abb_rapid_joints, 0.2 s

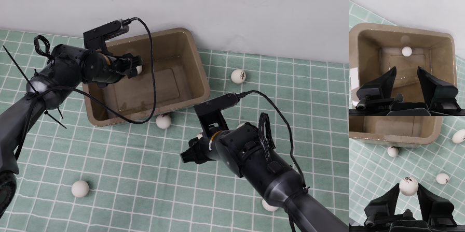R joints 37 104 -72 -1 43 8, 336 -49 100, 26 19 -95, 50 -87 -3, 39. L joints -13 116 -89 -7 38 -31, 492 170 109, 45 -15 -88, 30 -90 31, 51. Camera 131 -9 753, 37 6 -93, 13 -99 -1
T_ROB_R: MoveAbsJ [37.5,104.3,-72.2,-1.4,42.9,8.4], vmax, fine, tool0;
T_ROB_R: g_MoveTo 38.8;
T_ROB_L: MoveAbsJ [-12.7,115.8,-88.8,-7.2,38.0,-31.1], vmax, fine, tool0;
T_ROB_L: g_MoveTo 51.0;

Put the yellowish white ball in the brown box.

T_ROB_R: MoveAbsJ [37.9,104.8,-75.8,-1.4,42.1,8.6], vmax, fine, tool0;
T_ROB_R: g_MoveTo 34.5;
T_ROB_L: MoveAbsJ [-12.5,108.2,-81.3,-7.4,40.6,-28.2], vmax, fine, tool0;
T_ROB_L: g_MoveTo 51.5;
